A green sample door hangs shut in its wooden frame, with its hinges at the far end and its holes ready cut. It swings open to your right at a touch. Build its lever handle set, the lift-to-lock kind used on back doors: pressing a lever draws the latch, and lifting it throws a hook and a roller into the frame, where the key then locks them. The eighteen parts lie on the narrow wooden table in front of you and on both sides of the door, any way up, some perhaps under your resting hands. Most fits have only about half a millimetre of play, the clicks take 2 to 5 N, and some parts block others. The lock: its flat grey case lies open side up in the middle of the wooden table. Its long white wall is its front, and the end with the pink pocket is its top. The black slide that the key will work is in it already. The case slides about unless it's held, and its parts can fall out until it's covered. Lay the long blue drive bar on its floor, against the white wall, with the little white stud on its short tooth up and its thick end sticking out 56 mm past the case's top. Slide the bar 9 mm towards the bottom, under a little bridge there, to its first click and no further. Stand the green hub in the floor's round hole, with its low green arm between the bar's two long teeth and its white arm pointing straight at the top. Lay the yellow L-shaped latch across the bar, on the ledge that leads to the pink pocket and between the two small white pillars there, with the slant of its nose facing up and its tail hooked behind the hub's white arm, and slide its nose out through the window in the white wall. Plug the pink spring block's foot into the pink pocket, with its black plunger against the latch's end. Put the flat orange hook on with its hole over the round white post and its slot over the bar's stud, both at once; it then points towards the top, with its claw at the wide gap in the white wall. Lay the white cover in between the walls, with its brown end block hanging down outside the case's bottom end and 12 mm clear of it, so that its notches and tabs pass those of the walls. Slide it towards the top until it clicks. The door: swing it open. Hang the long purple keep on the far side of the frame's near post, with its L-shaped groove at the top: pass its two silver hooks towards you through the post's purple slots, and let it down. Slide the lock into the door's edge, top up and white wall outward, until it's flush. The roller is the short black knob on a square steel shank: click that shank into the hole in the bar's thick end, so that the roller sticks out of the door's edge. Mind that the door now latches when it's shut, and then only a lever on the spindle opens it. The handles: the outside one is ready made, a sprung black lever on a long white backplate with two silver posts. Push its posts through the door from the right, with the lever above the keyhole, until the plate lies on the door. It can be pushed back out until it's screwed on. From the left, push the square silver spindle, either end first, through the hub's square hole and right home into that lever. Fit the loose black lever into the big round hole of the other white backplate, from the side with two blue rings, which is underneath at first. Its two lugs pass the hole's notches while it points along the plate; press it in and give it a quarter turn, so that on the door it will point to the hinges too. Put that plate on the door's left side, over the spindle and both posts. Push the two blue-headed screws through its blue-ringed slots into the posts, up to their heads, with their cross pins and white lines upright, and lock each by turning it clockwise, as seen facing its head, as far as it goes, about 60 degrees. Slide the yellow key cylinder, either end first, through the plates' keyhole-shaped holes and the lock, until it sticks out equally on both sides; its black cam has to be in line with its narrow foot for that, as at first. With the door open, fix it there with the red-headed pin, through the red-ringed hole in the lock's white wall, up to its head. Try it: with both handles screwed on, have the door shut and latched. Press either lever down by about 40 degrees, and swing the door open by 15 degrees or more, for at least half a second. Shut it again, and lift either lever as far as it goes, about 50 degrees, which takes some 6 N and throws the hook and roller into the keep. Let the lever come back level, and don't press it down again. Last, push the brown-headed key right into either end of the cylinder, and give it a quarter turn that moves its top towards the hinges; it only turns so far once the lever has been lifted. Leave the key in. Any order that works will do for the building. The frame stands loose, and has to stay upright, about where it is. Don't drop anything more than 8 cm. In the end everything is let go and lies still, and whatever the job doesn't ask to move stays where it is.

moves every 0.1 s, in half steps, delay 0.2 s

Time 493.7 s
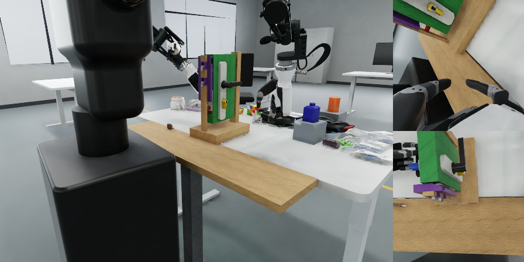C517 R554545451440561552571570500020e533443400 L523531525571500430535586536036e431460543

L500530503492500507500
L496534499490500510500
L491538495490500513500
L488540496490500513500
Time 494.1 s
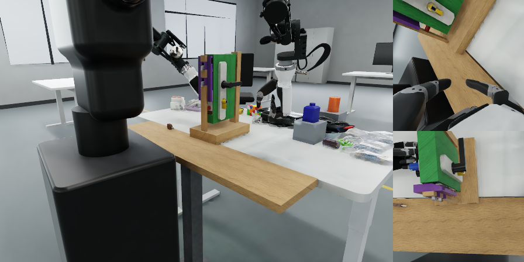C517 R554545451440561552571570500020e533443400 L524535526571499430533589533036e433464542

L485540493490500513500
L482542491492500514500
L482538494493502512500
L481534495494502511500
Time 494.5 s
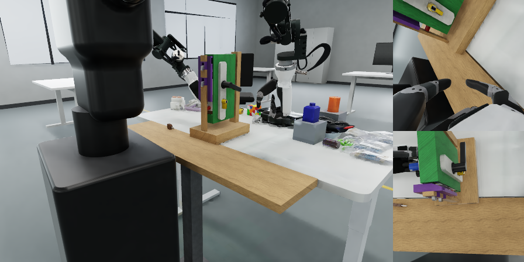C517 R554545451440561552571570500021e533443400 L523540525572499430527593526036e435469541

L483522502498502506500
L485512506
L491502508504500501500
L494494511508500496500
